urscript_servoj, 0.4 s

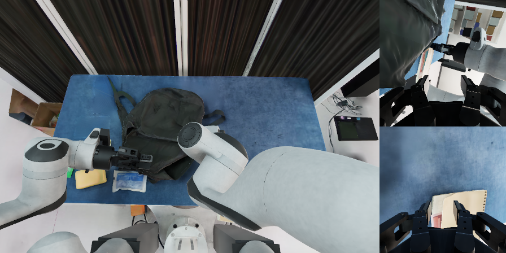R joints 14 3 14 -153 -31 140 13, 334 -127 65, -4 -38 -93, -6 -92 38, 35. L joints 108 30 -83 -159 -44 118 -2, 314 134 176, -5 -97 -25, 21 -25 94, 50. Camera 181 -2 840, 37 0 -93, 1 -100 1
servoj([0.2432, 0.0598, 0.2449, -2.6721, -0.5391, 2.4359, 0.2327]) # right
rq_move(150) # right
servoj([1.8833, 0.5248, -1.4530, -2.7681, -0.7724, 2.0647, -0.0358]) # left
rq_move(104) # left

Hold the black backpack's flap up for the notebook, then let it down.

servoj([0.2236, -0.2347, 0.0638, -2.9518, -0.1148, 2.6828, -0.3459]) # right
servoj([1.8977, 0.4957, -1.3717, -2.7339, -0.6708, 1.9694, -0.0632]) # left
